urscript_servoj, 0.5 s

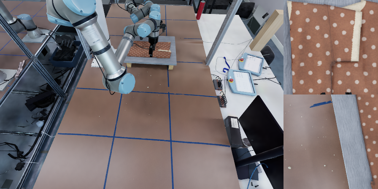R joints 40 -53 112 -113 116 -109, 439 -170 220, 0 -2 -100, 21 98 -2, 87. L joints -34 -136 -97 -78 -113 -65, 443 71 155, 0 0 -100, -2 -100 0, 36. Camera 418 -1121 1002, -4 57 -82, 100 7 0
servoj([0.6944, -0.9312, 1.9632, -1.9736, 2.0232, -1.8990]) # right
rq_move(1) # right
servoj([-0.5917, -2.3705, -1.6888, -1.3638, -1.9757, -1.1316]) # left
rq_move(149) # left

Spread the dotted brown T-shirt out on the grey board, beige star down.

servoj([0.6455, -0.8876, 1.9797, -1.9919, 2.0095, -2.0116]) # right
rq_move(148) # left
